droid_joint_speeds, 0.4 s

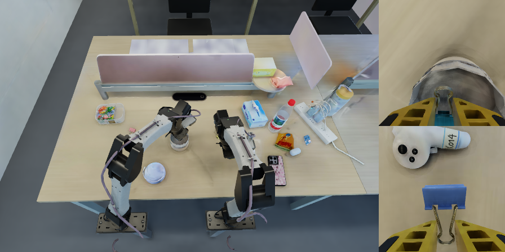R joints 7 88 69 -74 20 94, 258 -252 134, 1 -33 -94, -100 -6 1, 14. L joints -33 117 94 -50 -2 15, 389 -15 87, 26 -12 -96, -72 -68 -11, 14. Camera -116 -40 979, 52 -2 -85, -2 -100 1

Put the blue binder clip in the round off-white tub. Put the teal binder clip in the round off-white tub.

[0.00, 0.00, 0.00, 0.00, 0.00, 0.00, 1.00, 0.01, 0.00, -0.01, 0.00, 0.00, 0.00, 1.00]
